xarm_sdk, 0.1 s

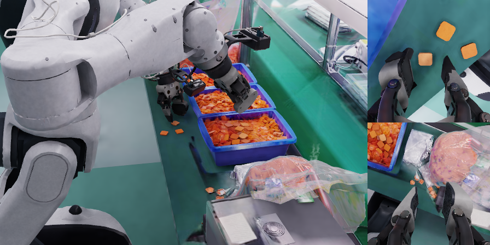R 380 -283 300, 54 21 -82, 36 -93 0, 36. L 289 141 33, 19 -22 -96, -76 -65 0, 36. Camera 107 -1176 787, 14 85 -51, 99 -16 0
right.set_servo_cartesian([379.6, -283.0, 299.8, -179.8, -35.1, 21.2])
right.set_gripper_position(252)
left.set_servo_cartesian([288.8, 140.6, 32.7, -179.9, -17.1, -49.1])
left.set_gripper_position(253)

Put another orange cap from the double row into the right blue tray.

right.set_servo_cartesian([379.5, -282.9, 299.5, -179.8, -35.0, 21.2])
right.set_gripper_position(263)
left.set_servo_cartesian([288.7, 144.6, 25.5, -179.8, -17.0, -49.1])
left.set_gripper_position(261)
